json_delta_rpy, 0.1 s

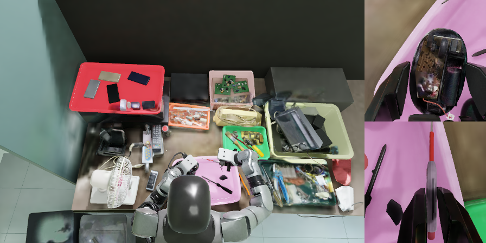R 288 -151 72, 9 53 -84, 99 -17 0, 10. L 259 -7 57, 44 -49 -75, -75 -66 -1, 57. Camera -29 35 1148, 43 0 -90, 5 -100 2

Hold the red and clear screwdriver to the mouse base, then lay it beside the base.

{"right": {"position": {"x": -0.3, "y": -0.1, "z": -0.3}, "grip": 0.00}, "left": {"position": {"x": -0.1, "y": -0.2, "z": -0.5}, "rotation": {"roll": 0.1, "pitch": 0.2, "yaw": -0.1}, "grip": 0.20}}
